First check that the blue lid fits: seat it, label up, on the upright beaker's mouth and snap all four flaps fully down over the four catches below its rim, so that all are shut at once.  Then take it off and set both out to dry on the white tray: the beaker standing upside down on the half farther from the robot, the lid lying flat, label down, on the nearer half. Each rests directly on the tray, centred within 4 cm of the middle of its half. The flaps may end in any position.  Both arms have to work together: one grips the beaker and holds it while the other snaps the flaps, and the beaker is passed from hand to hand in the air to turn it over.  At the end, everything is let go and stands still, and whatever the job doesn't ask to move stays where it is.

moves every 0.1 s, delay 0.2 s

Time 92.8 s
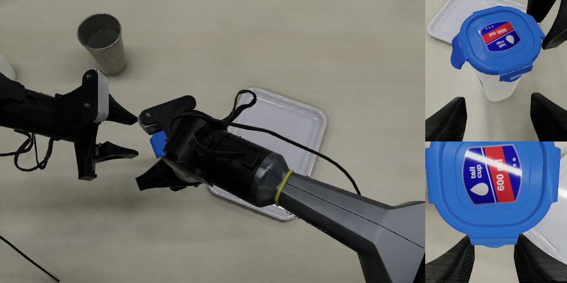C569 R489653299494598518593499536033 L466648312569572505510498401053

R495499503505517500500
R495499504506518500500
R495499504506516500500
R498499504504511499500
R500499505503505499500
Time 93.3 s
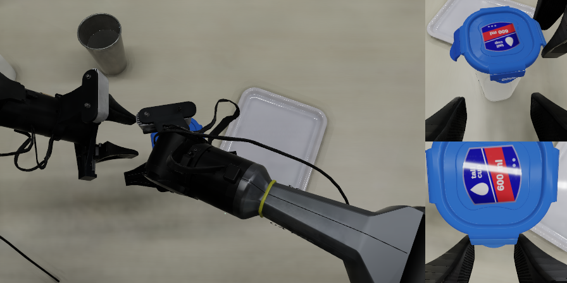C569 R486653298498597525599499514033 L466648312569572505510498401053

R501499505502502499500
R501499505
R501499505
R501499505
R502499504
R502499503
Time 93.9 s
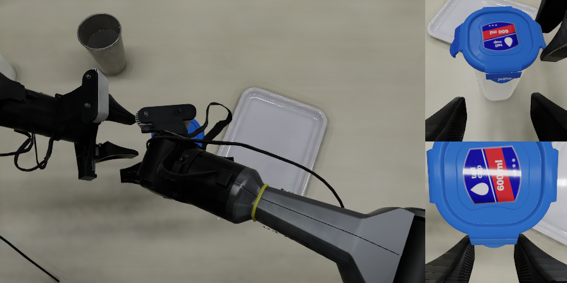C569 R486653299499597526599498510033 L466648312569572505510498401053

R501499502
hold
hold
hold
hold
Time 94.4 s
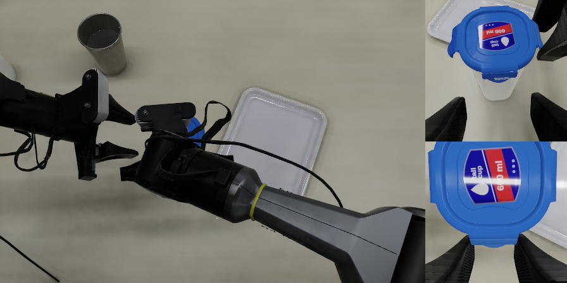C569 R486653299500596527600498510033 L466648312569572505510498401053

R501500500500500499522
R501500500500500500522
R500500500500500500513
hold
hold
hold
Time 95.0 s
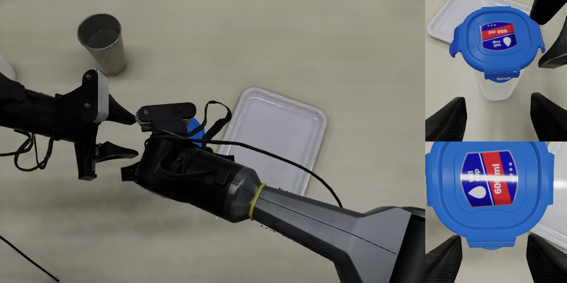C569 R486653299501596527599497509054 L466648312569572505510498401053

hold
R501495491508500501500 L508504500501499499500
R502491481516500502500 L516509500501499498500
R506490481516494503500 L522514502501499497500
R508489488513487505500 L523515504502498498500
R511491496508480504500 L515510504503498499500
R514493500506477503500 L507505504503499500500
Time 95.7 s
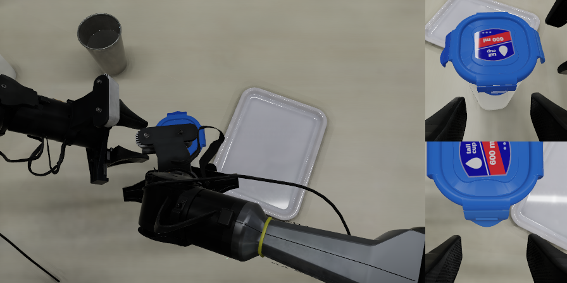C569 R488651293499591541599495514054 L472651311572569505511495401053

R514494501505475503500 L502502504
R514494502505475503500 L501501503
R513495505505475504500 L500501503
R512496508505475504500 L500501503
R511498509504475505500 L500500503
